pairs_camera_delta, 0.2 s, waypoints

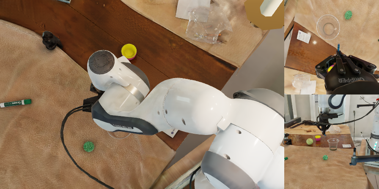R -106 3 1293, 0 25 97, -99 -13 3, 7. Camera 1393, 0 -28 -96

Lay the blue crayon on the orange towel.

position x=-77 y=+47 z=-16 rotation rx=-1.6 ry=-1.7 rz=-7.4 grip=-7
